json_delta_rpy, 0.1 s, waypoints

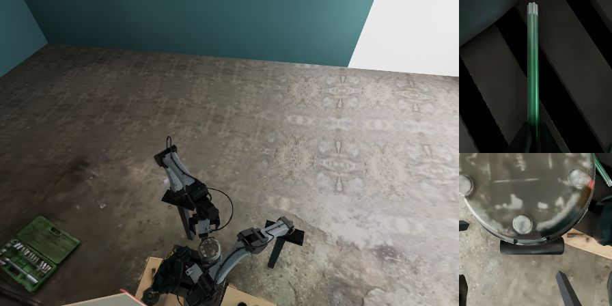R 179 -62 158, 31 19 -93, 49 -87 -1, 98. L 371 -32 16, -24 -46 -86, -89 45 1, 8. Camera 619 210 1324, -62 -21 -76, -32 95 0

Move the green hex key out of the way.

{"right": {"position": {"x": 0.5, "y": -0.1, "z": -3.0}, "rotation": {"roll": -0.6, "pitch": -0.4, "yaw": -1.0}}, "left": {"position": {"x": -2.0, "y": 13.6, "z": 36.5}, "rotation": {"roll": 0.1, "pitch": -0.2, "yaw": 9.1}, "grip": 0.00}}
